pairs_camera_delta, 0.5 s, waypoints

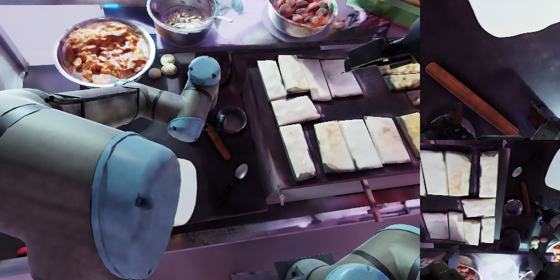R 287 -136 481, -15 0 99, -98 12 -15, 88. L -26 -48 902, -5 36 93, -94 -34 8, 88. Camera 1056, 8 -45 -89

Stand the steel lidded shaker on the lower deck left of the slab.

L: position x=-76 y=-93 z=+20 rotation rx=-4.9 ry=-5.5 rz=-7.0
